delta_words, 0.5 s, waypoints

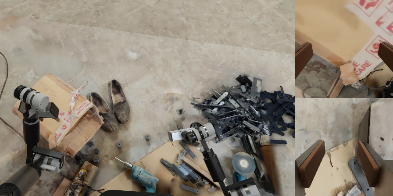R 190 1329 456, -8 91 40, 98 0 19, 37. L -466 1110 443, 2 100 2, 100 -2 -5, 74. Camera 1445, 1 89 45, 100 -1 0

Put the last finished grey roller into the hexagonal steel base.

R left 171 down 49 near 3 tipnear 17 ccw 1 tipright 3 open 1
